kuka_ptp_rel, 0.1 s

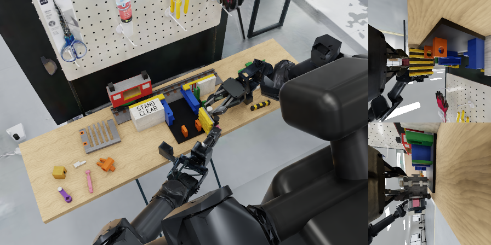R joints -67 -21 135 -42 85 47 -64, 473 -50 195, -13 95 -27, -99 -14 0, 33. L joints -21 35 -69 -83 122 7 -29, 398 -27 155, 51 -86 0, 0 0 100, 20. Camera -75 335 1080, 50 -26 -83, -45 -89 0

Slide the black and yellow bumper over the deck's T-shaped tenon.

R: PTP_REL {A1 -0.22, A2 -0.42, A3 0.02, A4 -0.31, A5 0.00, A6 0.06, A7 -0.31}
R: GRIP(33.6)
L: PTP_REL {A1 0.01, A2 0.06, A3 0.02, A4 -0.03, A5 0.01, A6 -0.05, A7 0.05}
L: GRIP(0.0)
